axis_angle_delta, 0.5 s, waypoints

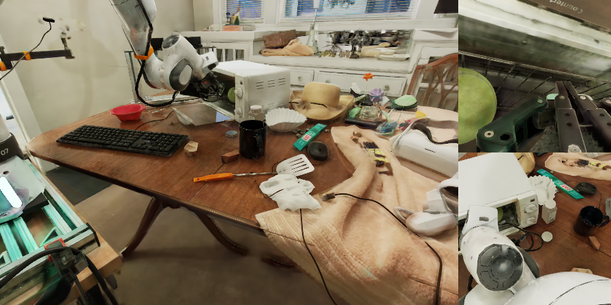R 784 79 82, 72 5 -69, -8 100 -1, 0. Camera 12 -657 353, 66 59 -47, 66 -75 -2

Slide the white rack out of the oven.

position: -8.7 1.7 -2.8; rotation: -0.04 1.00 0.04 13.5
